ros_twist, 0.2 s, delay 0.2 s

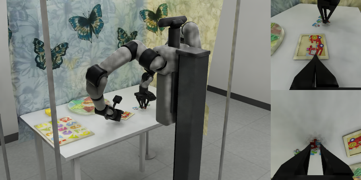R 299 -73 24, 0 0 -100, 11 99 0, 28. L 281 126 16, 31 -79 -53, -94 -35 -3, 0. Camera -1113 1165 818, 72 -60 -34, -64 -77 0

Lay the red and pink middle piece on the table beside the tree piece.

right_twist: {linear: {x: -0.015, y: -0.024, z: -0.005}, angular: {x: 0.01, y: 0.01, z: -0.07}}
right_gripper: {position: 0.022}
left_twist: {linear: {x: 0.001, y: 0.001, z: 0.002}, angular: {x: 0.02, y: -0.02, z: 0.00}}
left_gripper: {position: 0.000}
